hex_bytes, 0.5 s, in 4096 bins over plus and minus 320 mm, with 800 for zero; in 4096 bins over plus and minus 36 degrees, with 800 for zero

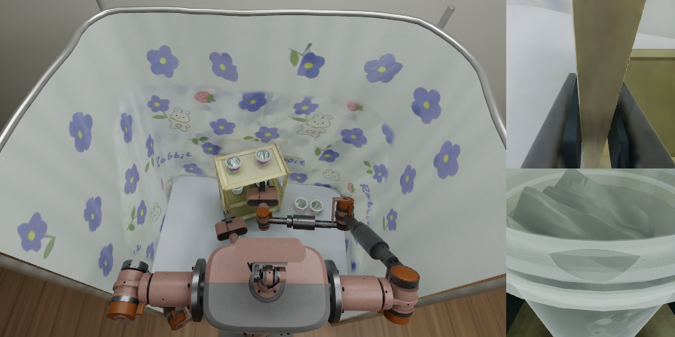R 55 1300 713, -2 34 94, 100 1 2, 57. L -124 1415 581, -26 47 84, 96 0 29, 10. Camera 1549, 1 86 52, 100 -1 0

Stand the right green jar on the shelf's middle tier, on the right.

7FF7FE7FE81480680012A800800800800800800F45
